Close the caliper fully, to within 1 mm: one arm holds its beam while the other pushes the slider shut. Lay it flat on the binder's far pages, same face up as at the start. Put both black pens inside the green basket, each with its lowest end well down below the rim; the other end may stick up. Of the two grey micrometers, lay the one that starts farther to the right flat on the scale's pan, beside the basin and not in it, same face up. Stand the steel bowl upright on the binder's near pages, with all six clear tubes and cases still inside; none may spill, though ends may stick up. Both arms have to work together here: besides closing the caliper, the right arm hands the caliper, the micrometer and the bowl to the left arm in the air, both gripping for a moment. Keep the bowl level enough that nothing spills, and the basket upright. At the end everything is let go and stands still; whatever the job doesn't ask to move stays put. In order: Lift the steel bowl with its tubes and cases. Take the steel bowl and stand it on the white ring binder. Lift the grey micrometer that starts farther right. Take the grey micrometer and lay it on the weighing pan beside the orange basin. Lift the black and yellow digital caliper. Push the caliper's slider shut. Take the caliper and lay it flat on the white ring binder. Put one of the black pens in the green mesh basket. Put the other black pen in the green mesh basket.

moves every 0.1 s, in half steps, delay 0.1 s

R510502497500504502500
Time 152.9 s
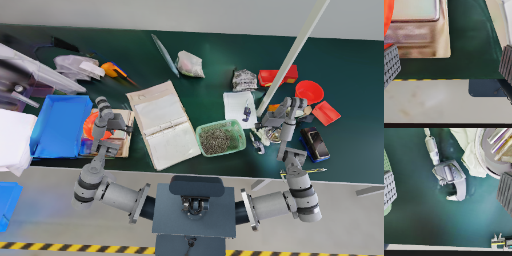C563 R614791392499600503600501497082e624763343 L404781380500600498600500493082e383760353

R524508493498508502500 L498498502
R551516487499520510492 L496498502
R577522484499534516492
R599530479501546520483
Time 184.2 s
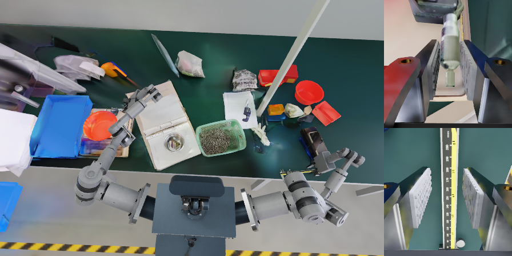C563 R689826342500600501509501400029e662771280 L393800434437577504508501600018e408745369

R498510500498498502483e515488487 L500502500500500500507
R502502498500498498476 L500500500500500500517
R502500498500500500485 L500502500500500500511
R500500500500502500485 L500500500500500500508
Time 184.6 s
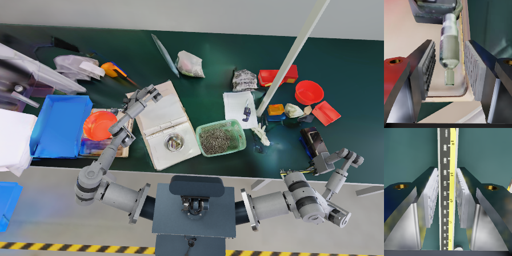C563 R689828341500600501510501401016e663770278 L393800434436577504507501600030e408745369

R500500500500500500485
hold
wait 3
R500490500 L508492500
R500478500 L516482499
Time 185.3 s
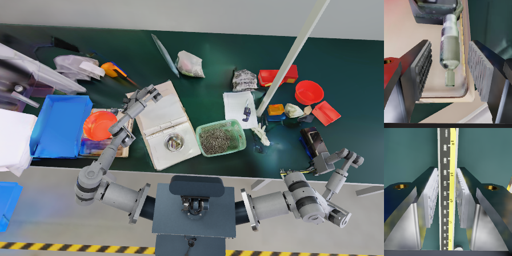C563 R689829341500600500510500400016e663770278 L393800434436577504507501600034e408744369

R502450498 L538462496500504500500
R506426498 L556448493500506500500
R499412514e543460518 L577450488500526496500
R489404529e546454534 L591454481500544496500
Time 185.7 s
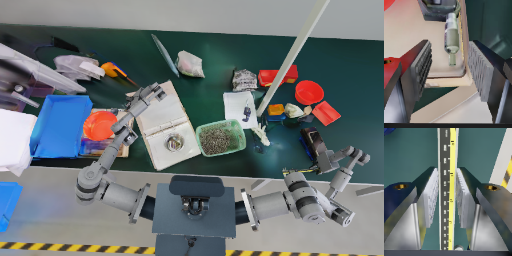C563 R689817341499600500509500400016e667767281 L402791432436577507513501599034e411743370

R469410560 L593466479500556494505
R447418591 L593474475498564494505
R433434598 L591476475498566494507
R427444600 L589478473498568494505
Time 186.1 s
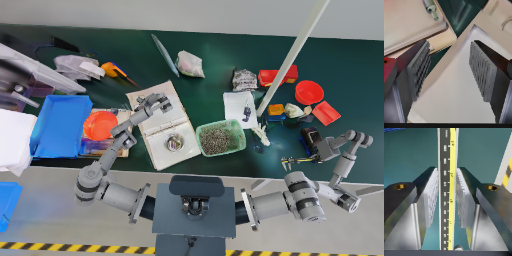C563 R680799354499600500509500400016e672759297 L423784428449580532554501584037e409747367

R419454596 L591478473498568494506
R413460591 L591478471496566496505
R402464585502496500490 L591478469496566498506
R396468579 L593478471496568498505
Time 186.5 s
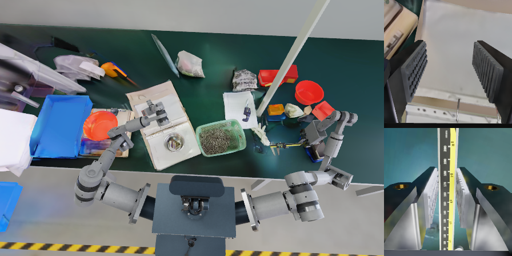C563 R663790373500600500509500400016e666755319 L443779421473582550589501546043e405749366

R387472570 L593480471494568498507
R381474564 L593480469494568498505
R375480554 L593480469494568498506
R368480547 L593480469494568500500
